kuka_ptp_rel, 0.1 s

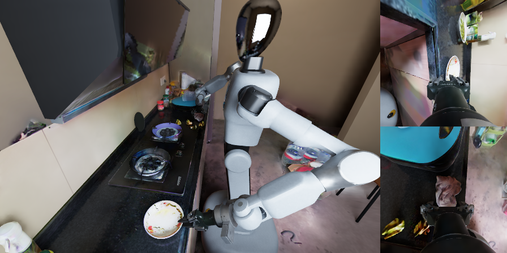R joints -149 1 78 94 158 5 55, 297 -641 16, 5 -30 -95, -99 -15 0, 102. L joints 138 -64 -60 -112 -125 17 3, 249 434 25, 83 -8 -56, 56 -4 83, 23. Camera 147 849 728, 14 -87 -48, -99 -16 0

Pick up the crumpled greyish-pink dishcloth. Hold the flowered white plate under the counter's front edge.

R: PTP_REL {A1 0.00, A2 -0.02, A3 -0.01, A4 -0.07, A5 0.00, A6 -0.07, A7 -0.01}
L: PTP_REL {A1 -0.06, A2 0.00, A3 0.03, A4 0.03, A5 -0.01, A6 -0.01, A7 -0.02}
L: GRIP(23.1)
